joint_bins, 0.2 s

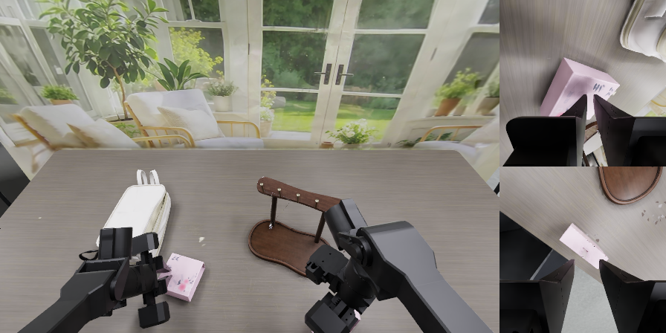R joints 12 86 74 -75 3 -30, 264 -175 137, 7 -4 -100, 67 -74 8, 30. L joints 7 90 47 -18 19 -101, 359 208 49, 51 -27 -82, 85 28 44, 8. Camera 67 -1 681, 73 2 -68, 3 -100 0

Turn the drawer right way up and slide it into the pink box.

134 100 101 155 137 56 89 128 128 128 128 128 128 24
